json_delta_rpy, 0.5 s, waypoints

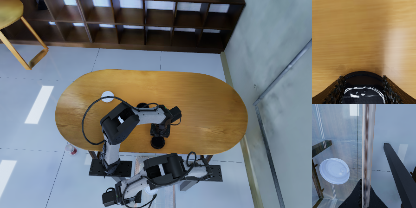R -117 107 -71, 0 -10 -100, -1 100 -10, 3. L 192 -9 23, 3 5 -100, -9 -99 -6, 49. Camera -195 15 956, 54 0 -84, 4 -100 2

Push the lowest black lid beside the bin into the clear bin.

{"right": {"position": {"x": -0.2, "y": 0.4, "z": 0.0}, "rotation": {"roll": -0.1, "pitch": 0.2, "yaw": -0.1}, "grip": 0.00}, "left": {"position": {"x": -82.1, "y": -5.6, "z": 10.2}, "rotation": {"roll": -4.0, "pitch": 0.2, "yaw": 2.2}, "grip": 0.51}}
